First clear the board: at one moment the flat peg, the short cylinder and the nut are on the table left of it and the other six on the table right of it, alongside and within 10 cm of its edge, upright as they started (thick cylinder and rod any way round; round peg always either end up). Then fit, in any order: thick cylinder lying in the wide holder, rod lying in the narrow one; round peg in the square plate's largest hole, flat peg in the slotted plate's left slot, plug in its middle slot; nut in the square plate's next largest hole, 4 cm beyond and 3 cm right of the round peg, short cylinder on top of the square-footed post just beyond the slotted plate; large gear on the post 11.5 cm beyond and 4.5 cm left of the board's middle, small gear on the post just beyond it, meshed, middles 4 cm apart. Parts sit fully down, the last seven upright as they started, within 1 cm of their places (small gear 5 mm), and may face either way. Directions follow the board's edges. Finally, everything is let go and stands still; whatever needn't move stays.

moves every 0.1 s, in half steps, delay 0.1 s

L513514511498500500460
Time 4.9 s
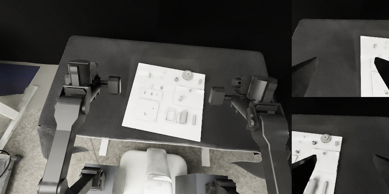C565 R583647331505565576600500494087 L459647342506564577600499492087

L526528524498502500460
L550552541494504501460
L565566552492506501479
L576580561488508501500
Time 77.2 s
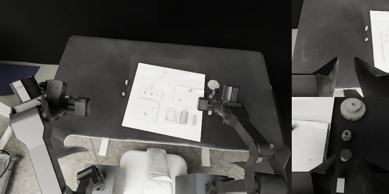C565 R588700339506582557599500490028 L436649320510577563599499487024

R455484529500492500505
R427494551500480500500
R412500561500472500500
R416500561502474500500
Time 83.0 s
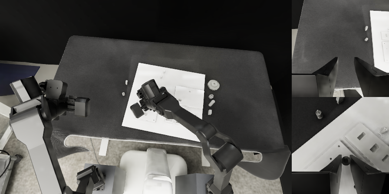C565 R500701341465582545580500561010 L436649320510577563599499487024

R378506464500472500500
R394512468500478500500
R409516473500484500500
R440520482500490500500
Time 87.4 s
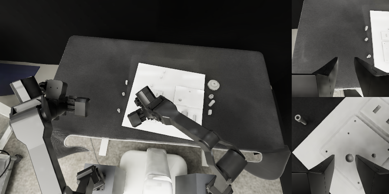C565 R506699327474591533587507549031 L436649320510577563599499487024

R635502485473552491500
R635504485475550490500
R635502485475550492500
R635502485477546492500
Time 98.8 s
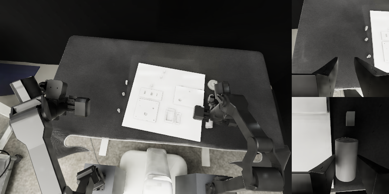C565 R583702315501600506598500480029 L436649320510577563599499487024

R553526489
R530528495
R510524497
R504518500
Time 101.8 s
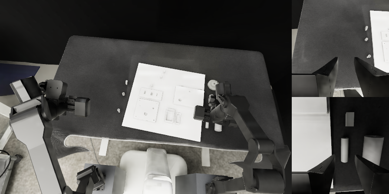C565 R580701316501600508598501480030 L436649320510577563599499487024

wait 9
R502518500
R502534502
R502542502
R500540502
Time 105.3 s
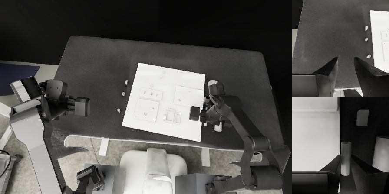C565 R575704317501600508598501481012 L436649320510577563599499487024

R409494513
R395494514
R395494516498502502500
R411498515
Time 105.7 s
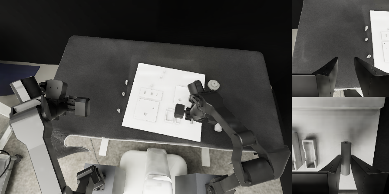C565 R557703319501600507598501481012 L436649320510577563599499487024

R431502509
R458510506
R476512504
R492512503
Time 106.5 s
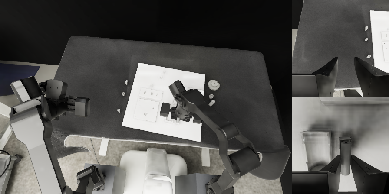C565 R544706321500600507598501480012 L436649320510577563599499487024

R502506500
R500506502
R500508500
R500508500
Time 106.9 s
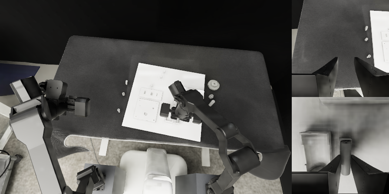C565 R544707321500600507598501480012 L436649320510577563599499487024

R500508500
R500504502
hold
hold
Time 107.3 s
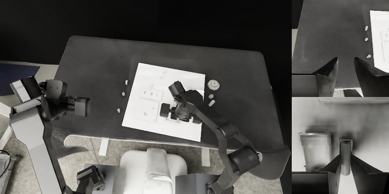C565 R544708321500600507598501480012 L436649320510577563599499487024

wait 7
R498502500500498500515
R500502498500498500515
R500502498500500500511
R500500500500500500500
R500500500500500500500
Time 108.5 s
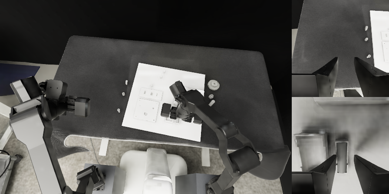C565 R545708321501600507598500479026 L436649320510577563599499487024

R496500502
hold
hold
R502484500500500500522
R502466498500500500522
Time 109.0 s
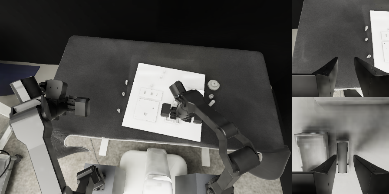C565 R545707321501600506598500479031 L436649320510577563599499487024

R536464494502500502511
R565470492
R605482484
R623486480502498498500
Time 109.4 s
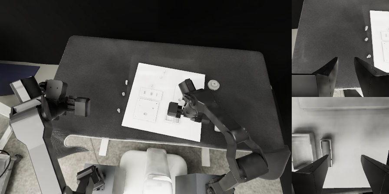C565 R555702320501600507598501478048 L436649320510577563599499487024

R632490477
R628490477
R611488483
R595490485
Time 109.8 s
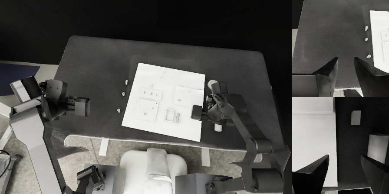C565 R580700315501600507598500479048 L436649320510577563599499487024

R563494488
R542494494
R518496498
R504496502
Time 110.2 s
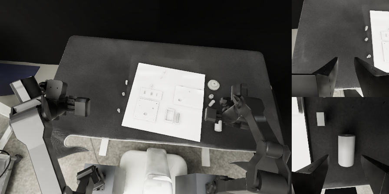C565 R592699313501600507598501479048 L436649320510577563599499487024

R496498502
R498496502
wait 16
R502518502
R504532504500500498500
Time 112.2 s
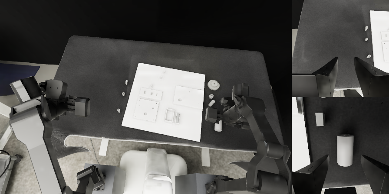C565 R593699313501600508598501479048 L436649320510577563599499487024

R502542500
R502540502
R502532500
R502522500
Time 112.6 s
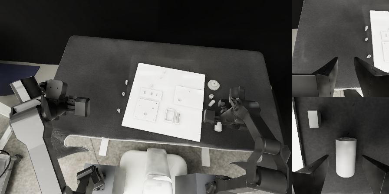C565 R593706314501600508598501479048 L436649320510577563599499487024

R500510498498500500475
R500504498498500500475
R500500500500500500489
R500500500500500498495
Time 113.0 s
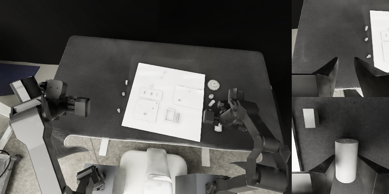C565 R593708313501600507598501479029 L436649320510577563599499487024

R500500500500500500495
R500500500500500500495
R498480500500500500505
R498460500
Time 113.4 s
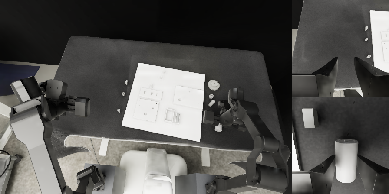C565 R593708314501600507598500479029 L436649320510577563599499487024

R486464503
R474478503
R483488508
R494496501
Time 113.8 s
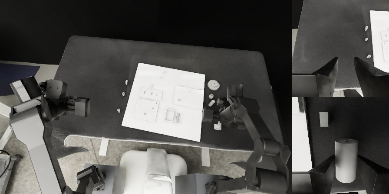C565 R590702314501600507598500480029 L436649320510577563599499487024

hold
hold
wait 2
R476498504
R453496509
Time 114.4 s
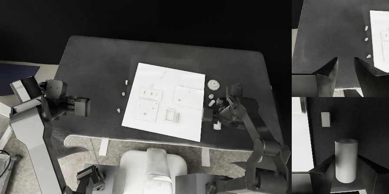C565 R589702314501600507598500480029 L436649320510577563599499487024

R413492519
R386494523500500502500
R368490527
R366490527
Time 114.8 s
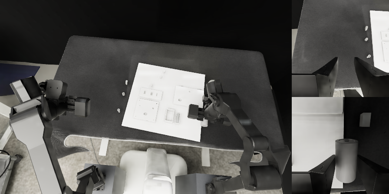C565 R571701318501600507598500480029 L436649320510577563599499487024

R366490525500498502500
R368490525
R390492523
R407496519
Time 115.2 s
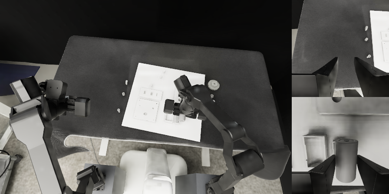C565 R545699323500600507598501481029 L436649320510577563599499487024

R445506511
R467514507
R488514503
R496510500
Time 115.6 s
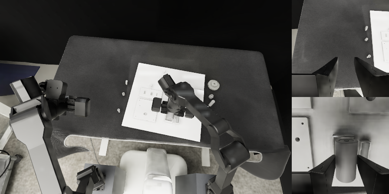C565 R534700325501600507598500481029 L436649320510577563599499487024

R500508500
R502508500
R500506500
R500506500
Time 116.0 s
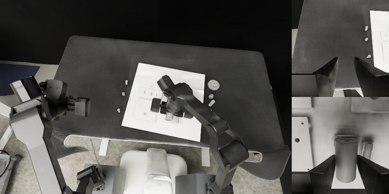C565 R534702325501600507598501481029 L436649320510577563599499487024

R500504500
R500506500
R500508500
R500510502
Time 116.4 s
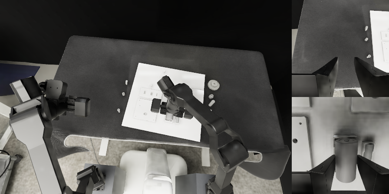C565 R534703325501600507598500481029 L436649320510577563599499487024

R502512500
R500510502
R500508500
R502506500
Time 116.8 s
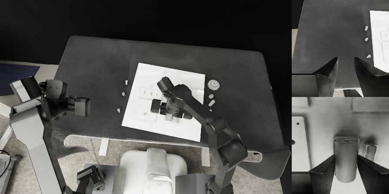C565 R534705325501600507598501481029 L436649320510577563599499487024

hold
hold
hold
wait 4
R500500500500500500516
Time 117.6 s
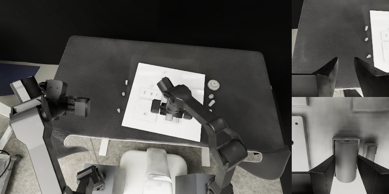C565 R534706325501600507598500481029 L436649320510577563599499487024

R500500500500500500516
R500500500500500500509
hold
hold
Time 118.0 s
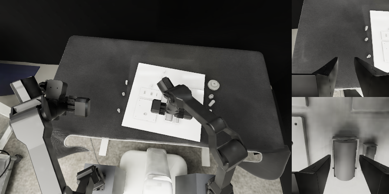C565 R534706325501600507598500481043 L436649320510577563599499487024

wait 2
R498484500
R498468500
R510460499
R522460498
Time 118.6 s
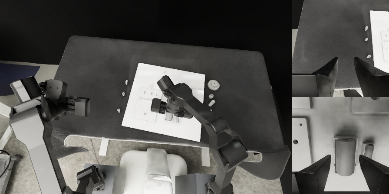C565 R534702325501600507598500481043 L436649320510577563599499487024

R560478500512500497488
R589496503522500496488
R617506506531500493500
R627506506539500492500
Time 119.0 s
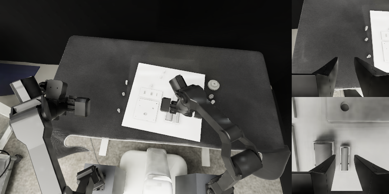C565 R547698326503599517598501481030 L436649320510577563599499487024

R629506505543498490500
R629504503543498490500
R609500505533500493500
R593502503523500494500
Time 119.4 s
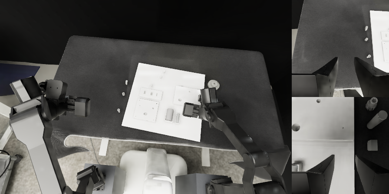C565 R573699327508589544598500481032 L436649320510577563599499487024

R560502502514500497500
R540502500508498497500
R516502500
R506500501
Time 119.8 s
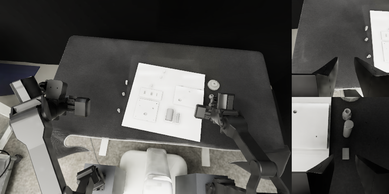C565 R584700327510585552598500481032 L436649320510577563599499487024

hold
hold
hold
R502516504
R503530512500502500500
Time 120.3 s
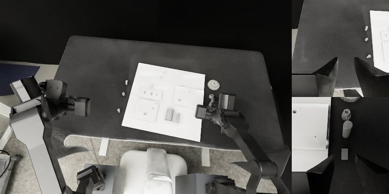C565 R585700328510584553598500482032 L436649320510577563599499487024

R503540512
R503538512
R503526510
R501516508
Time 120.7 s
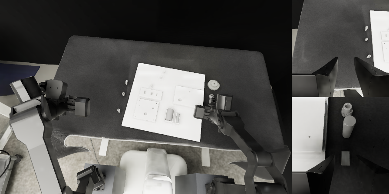C565 R585707330510584553598500481032 L436649320510577563599499487024

R500508502500500500475
R502504498500500500475
R502502498500500500489
hold
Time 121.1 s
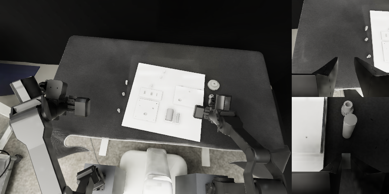C565 R585709331510584553598500481010 L436649320510577563599499487024

hold
hold
R496480500500500502504
R496462500
R484462506
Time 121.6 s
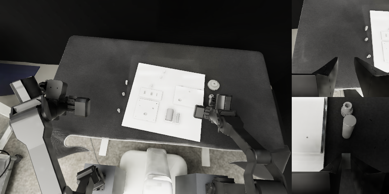C565 R585707330510584553598500481010 L436649320510577563599499487024

R475476509
R482490506
R494496503
hold
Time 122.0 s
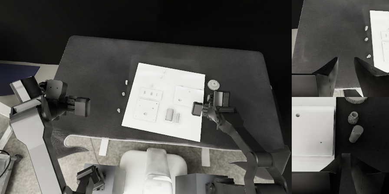C565 R582702332509584553598501481010 L436649320510577563599499487024

hold
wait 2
R482494506
R463490514
R428490525
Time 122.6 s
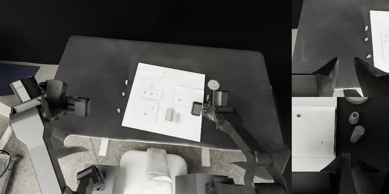C565 R580702332510584553598500482010 L436649320510577563599499487024

R405494536
R387496539
R384496542
R382498544
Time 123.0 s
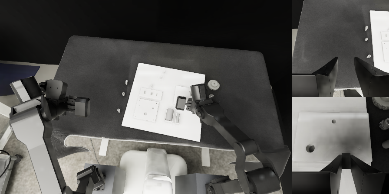C565 R561701339510585552598500482010 L436649320510577563599499487024

R382498546
R380496544500500502500
R380496542
R383498540
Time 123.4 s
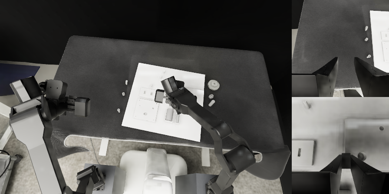C565 R537701348510585552598500481010 L436649320510577563599499487024

R389500539
R409502535
R424508526
R457516516
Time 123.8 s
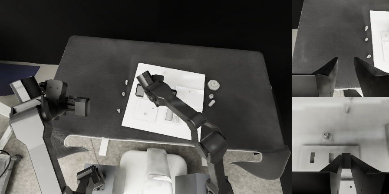C565 R517701355510585552598499482010 L436649320510577563599499487024

R481518510
R494514505
R498504504
hold
